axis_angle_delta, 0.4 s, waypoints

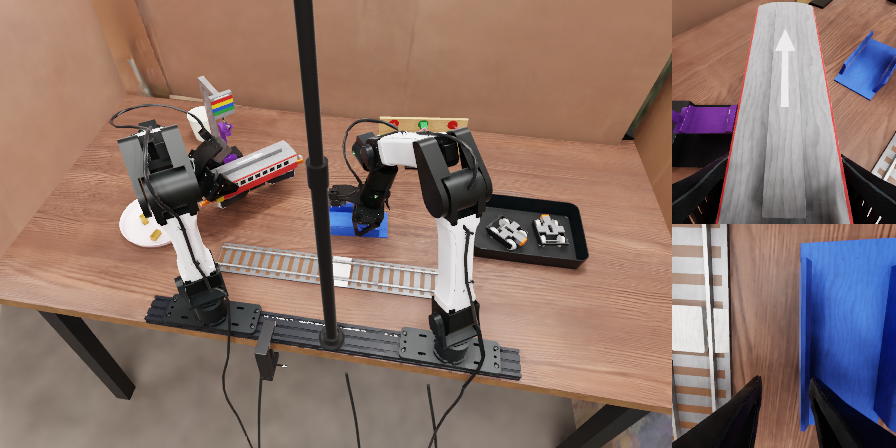R 275 -28 53, -8 23 -97, 100 7 -6, 34. L 302 302 133, 55 -55 -63, -71 -70 -1, 69. Camera -472 -96 919, 65 11 -75, 17 -99 0

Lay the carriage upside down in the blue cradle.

right position: 1.3 0.4 2.0; rotation: 0.47 -0.87 0.17 4.4; gripper: 3.4
left position: 0.0 0.0 -0.1; rotation: 0.60 -0.55 0.58 0.7; gripper: 2.7
